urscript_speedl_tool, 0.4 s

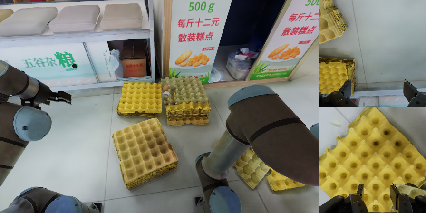R 700 745 356, -5 99 13, -60 7 -80, 48. L -434 492 468, -1 88 47, -100 1 -5, 87. Camera 920, 0 74 67, 100 0 0

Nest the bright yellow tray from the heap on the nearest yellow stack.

speedl(in_tool([0.006, -0.002, 0.011, 0.00, 0.00, 0.00]), a=5) # right
rq_move(115) # right
speedl(in_tool([0.000, 0.000, 0.000, 0.00, 0.00, 0.00]), a=5) # left
rq_move(1) # left
